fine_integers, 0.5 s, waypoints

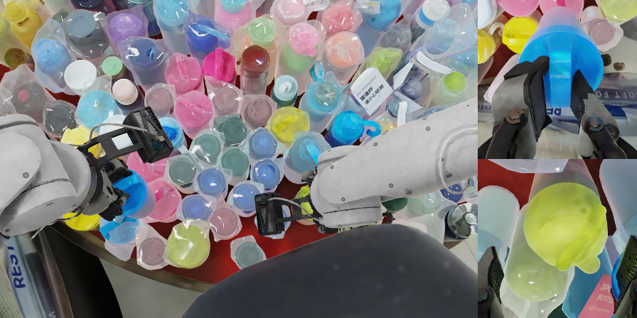R 254 -153 153, 3 -1 -100, 98 -19 4, 90. L 350 155 333, 4 -17 -98, -97 -23 0, 14. Camera 194 21 1049, 20 -7 -98, -31 -95 0
25378,-15297,15277,23994,19849,352,9025,35018,15510,33320,23757,-18743,2072,1427

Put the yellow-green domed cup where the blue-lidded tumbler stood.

25926,-17303,20760,24297,19807,517,9031,32963,11612,33362,23795,-18708,2083,0
